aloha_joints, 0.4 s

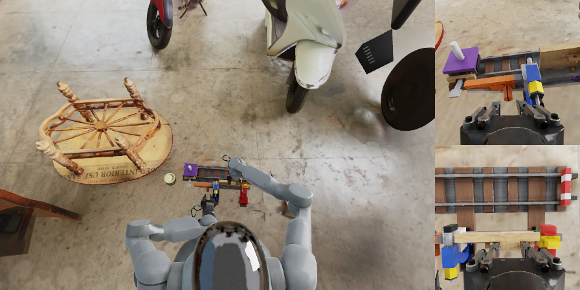R joints -1 71 -58 64 141 -35 64, 502 -72 149, 2 0 -100, -6 -100 -1, 34. L joints 30 -60 61 -88 -71 -3 -64, 439 93 114, 72 7 -69, -6 -99 -16, 26. Camera 46 17 1541, 47 1 -88, 0 -100 -1
[0.532, -1.045, 1.068, -1.534, -1.243, -0.050, -1.118, 0.27, -0.012, 1.232, -1.012, 1.118, 2.453, -0.611, 1.121, 0.35]

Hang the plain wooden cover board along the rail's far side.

[0.532, -1.045, 1.068, -1.534, -1.243, -0.050, -1.118, 0.26, 0.017, 1.218, -1.091, 1.135, 2.460, -0.569, 1.070, 0.00]
